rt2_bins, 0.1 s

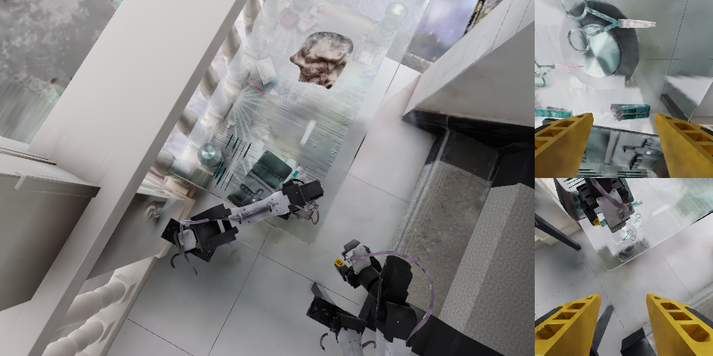R 224 -186 193, 27 49 -83, 87 -50 -1, 53. L 298 50 35, -1 2 -100, -100 -2 1, 71. Camera 226 88 1043, 12 6 -99, 46 -89 0

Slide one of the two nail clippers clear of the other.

0 128 128 128 128 128 128 114 126 127 124 128 128 128 60
